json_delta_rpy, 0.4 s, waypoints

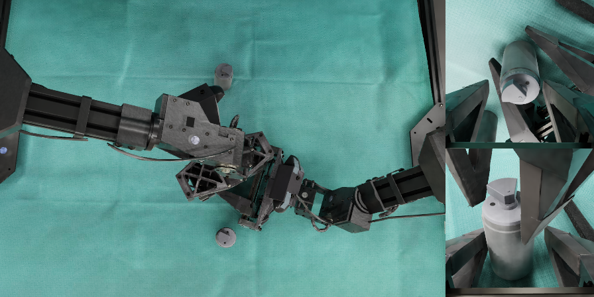R -45 1 19, 30 93 -23, 95 -31 0, 45. L -53 -4 66, 1 -1 -100, 47 -88 2, 45. Camera -167 30 794, 22 -5 -98, 1 -100 5

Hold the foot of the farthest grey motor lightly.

{"right": {"position": {"x": -6.2, "y": -9.3, "z": 10.7}, "rotation": {"roll": -0.1, "pitch": 0.2, "yaw": 1.2}, "grip": 0.88}, "left": {"position": {"x": 3.9, "y": 0.0, "z": 11.6}, "rotation": {"roll": -2.1, "pitch": 0.4, "yaw": 0.6}, "grip": 0.88}}
